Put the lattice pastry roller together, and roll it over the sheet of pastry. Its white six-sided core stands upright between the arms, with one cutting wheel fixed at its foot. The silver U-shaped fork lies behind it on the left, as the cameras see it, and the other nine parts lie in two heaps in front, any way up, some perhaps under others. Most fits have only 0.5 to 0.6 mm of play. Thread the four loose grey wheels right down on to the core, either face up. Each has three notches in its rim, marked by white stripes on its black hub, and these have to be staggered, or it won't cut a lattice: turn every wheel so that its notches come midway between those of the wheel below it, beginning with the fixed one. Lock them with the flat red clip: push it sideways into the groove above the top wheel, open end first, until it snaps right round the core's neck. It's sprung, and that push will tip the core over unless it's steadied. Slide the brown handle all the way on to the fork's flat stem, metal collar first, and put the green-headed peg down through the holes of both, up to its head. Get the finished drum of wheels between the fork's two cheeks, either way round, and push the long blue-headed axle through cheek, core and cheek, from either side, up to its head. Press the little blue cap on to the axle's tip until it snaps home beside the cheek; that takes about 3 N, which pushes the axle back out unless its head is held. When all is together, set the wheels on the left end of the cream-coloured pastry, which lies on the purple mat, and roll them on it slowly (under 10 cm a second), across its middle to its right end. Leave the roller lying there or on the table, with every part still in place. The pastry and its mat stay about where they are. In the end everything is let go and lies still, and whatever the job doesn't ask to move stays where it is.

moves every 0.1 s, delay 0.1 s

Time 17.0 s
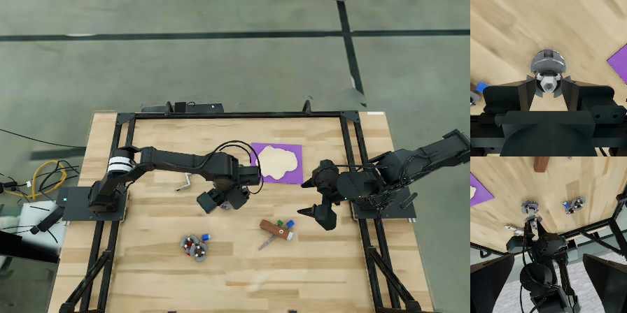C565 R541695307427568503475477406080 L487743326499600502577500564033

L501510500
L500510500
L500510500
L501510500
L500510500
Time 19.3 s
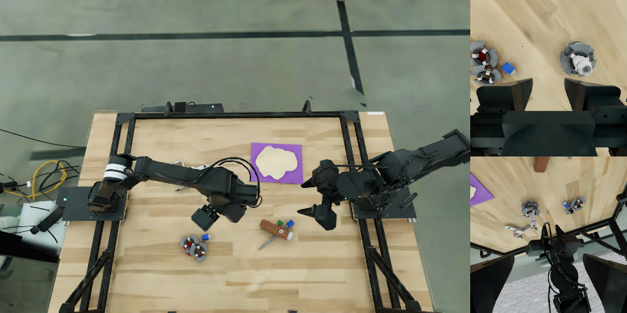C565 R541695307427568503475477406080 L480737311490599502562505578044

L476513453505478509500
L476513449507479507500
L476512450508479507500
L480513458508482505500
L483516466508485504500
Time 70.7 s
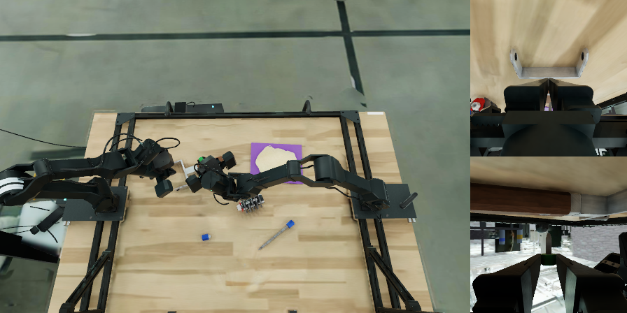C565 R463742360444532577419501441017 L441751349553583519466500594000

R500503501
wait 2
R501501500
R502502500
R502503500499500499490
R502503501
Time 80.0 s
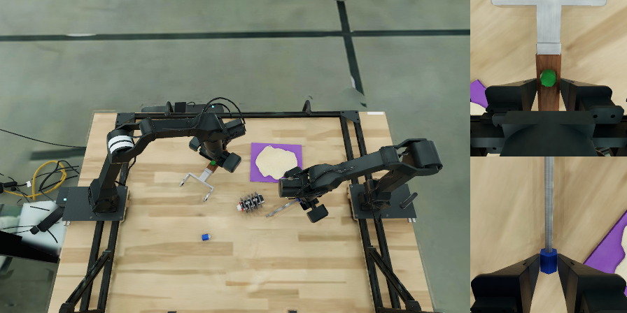C565 R554754330499599514453487588019 L479749357501600495413504550030

R516497543505508505490 L525488492495461499490
R505501524503504503490 L525492492495461500490
R495504507 L526495492496462500490
R493503499 L525500493496465501490
R498501500 L522503493496468501490
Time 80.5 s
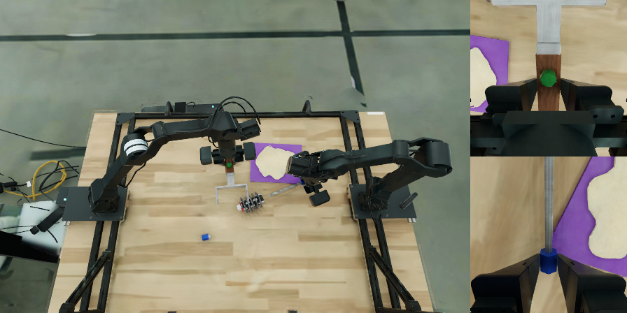C565 R558754343495598520462480590019 L492746354505600491401503485030

L514509495497482500490
L507513498499494500490
L502508500
hold
hold
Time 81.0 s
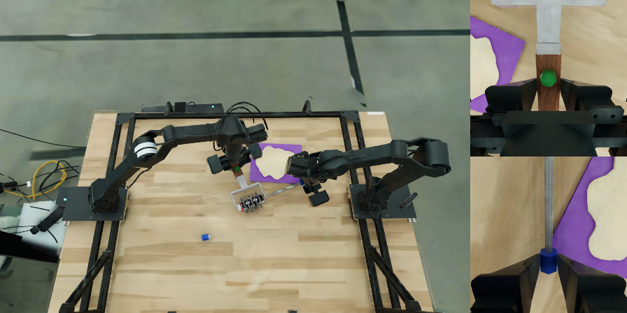C565 R557754343495598520462480590019 L497750352505599490407501464030

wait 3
L502503500500499499490
L503508500
L502511500
L501512500
L500512500
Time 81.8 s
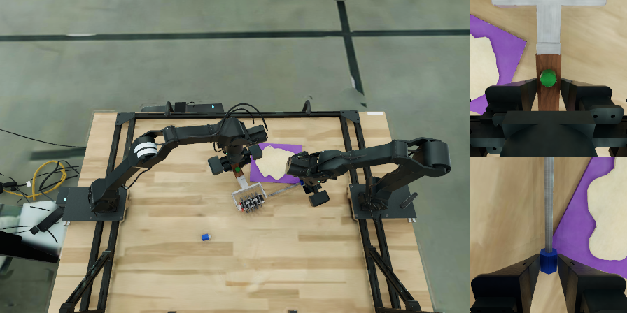C565 R557754343495598520462480590019 L498753352506599490407502463030

L500512500
L500512500
L500512500
L500509500
L500505501
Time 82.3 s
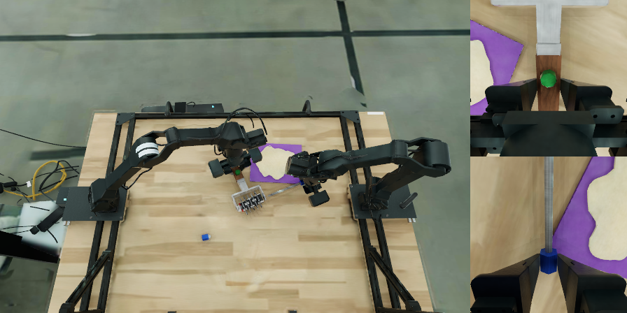C565 R557754343495598520462480590019 L498758352506599489407502463030

L500502501
hold
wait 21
L500500500501499500490
L500499500502499501490
hold
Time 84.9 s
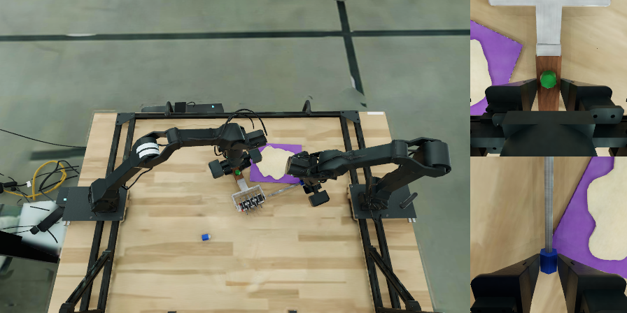C565 R557754343495598520462480590019 L498759352506599490407502463030

hold
hold
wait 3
R496498498500501502490
R493497497500501503490
R491497496
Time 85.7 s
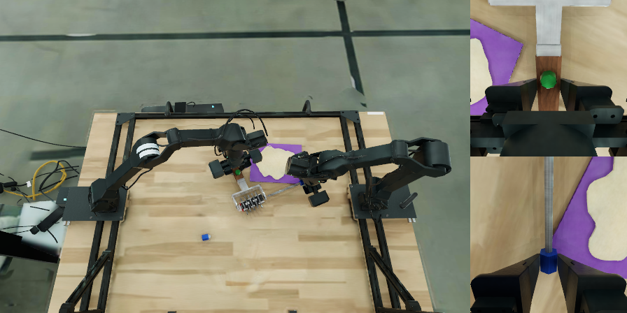C565 R557753343494598520462479590019 L498758352505599491407502462030

R491499496
R491500496
R491500496
R489499496
R488499496
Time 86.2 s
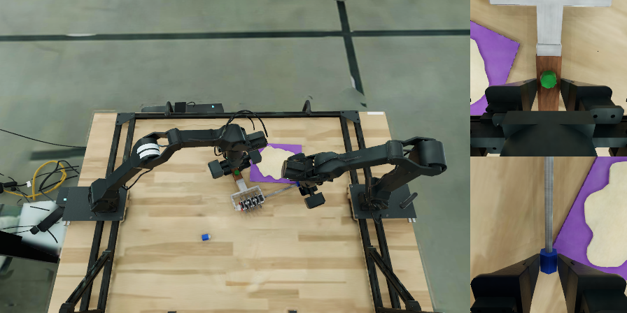C565 R553753342494598520463479590019 L497759352503600492407500463030

R492499498 L501499501
R495498499 L501499500
R496498500 L502498501
R496499500 L502498501
R496498500 L503498500
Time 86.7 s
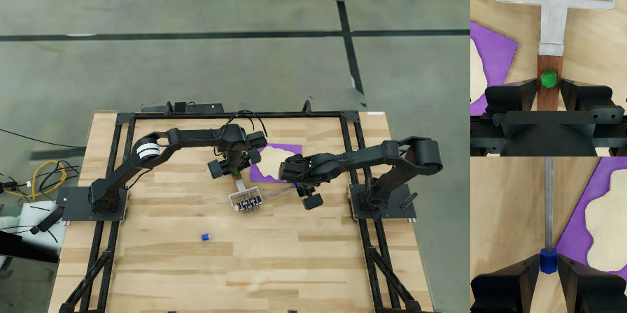C565 R552753341495598520462479590019 L496759352503600492407500463030

R496498499 L502498500
R496498499 L502498500
R496498500 L502498500
R496498500 L502498500
R497499499 L502498500
R496498500 L503498500
R496498500 L502498500
R496498500 L502498500
R497499499 L503498500
R497499499 L503498500
R493499499499500502490 L502498500
R489501498499501503490 L502499501
R484500496499501503490 L502499500
R481499495499500503490 L503498500
R478497494 L504497499
R476497493 L503498500
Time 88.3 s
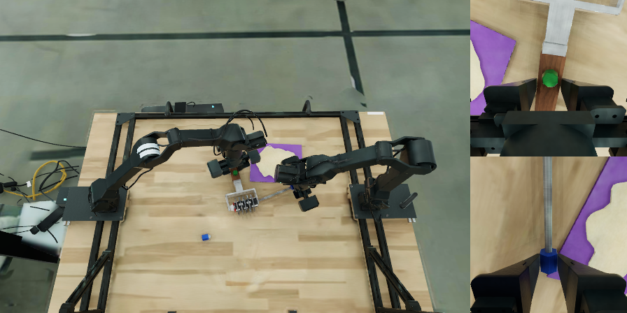C565 R548755339495598519462480591019 L496759352502600492407499464033

R475497492 L503498500500499499468
R475497492 L503498500499499498466
R474496493500501503490 L504497500500499498465
R474496493500501503490 L504497500500499498464
R475496493 L505497500500499498462
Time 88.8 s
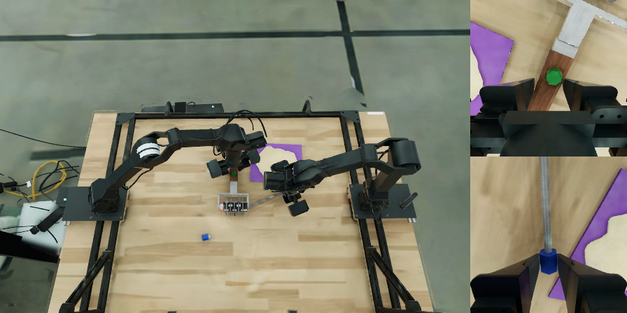C565 R539755335495598519462481590020 L495759352501600492407498464039

R477496493 L505498499500499498461
R479496495500501503490 L505497500500499498460
R481496495500501503490 L505497501500499498460
R482496496500500503490 L505497502500498498460
R483495496500500503490 L505497501500498497460
